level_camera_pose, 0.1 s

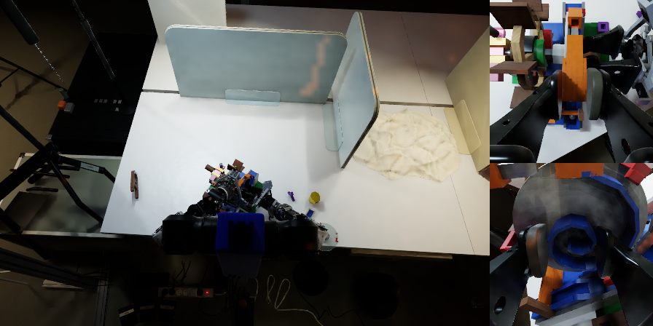R 4 1151 507, -84 0 55, 42 64 65, 43. L -26 1063 470, 34 77 54, 84 1 -54, 22. Camera 1278, 1 88 48, 100 -1 0
R501788377416500555542564565043 L493766368534577554584501446022

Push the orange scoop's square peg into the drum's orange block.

R501788377416500555542564565029 L493765368534576555584501446009
